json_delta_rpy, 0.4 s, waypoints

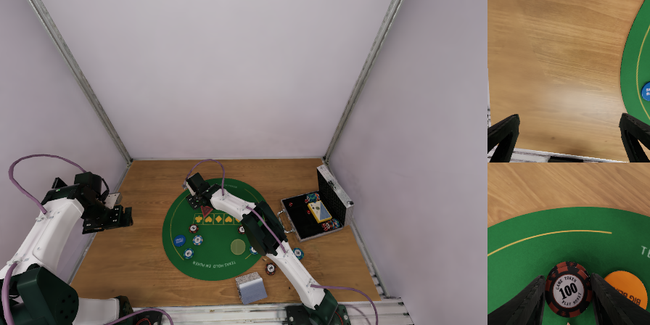R 456 153 37, 46 45 -76, 69 -72 0, 39. L 267 384 159, 16 3 -99, 17 -99 0, 88. Camera -64 -50 817, 69 -3 -72, -3 -100 1

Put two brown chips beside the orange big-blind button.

{"right": {"position": {"x": -3.1, "y": 9.6, "z": -11.6}, "rotation": {"roll": 0.3, "pitch": -0.4, "yaw": 2.0}, "grip": 0.40}}
